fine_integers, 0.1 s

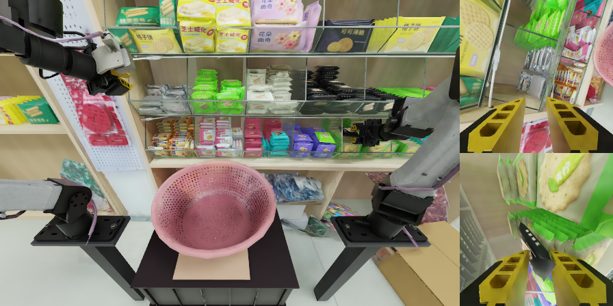R 361 -521 118, 87 6 -50, -50 -2 -87, 27. L 244 294 347, 82 -38 -42, -54 -30 -79, 29. Camera -251 -1 428, 83 0 -55, 0 -100 0
36115,-52104,11846,-16159,15267,-8786,2718,24432,29433,34661,-17735,16255,-14561,2897

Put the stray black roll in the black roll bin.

35408,-51926,13148,-15136,14187,-9539,2456,24430,29455,34636,-17735,16259,-14545,2836
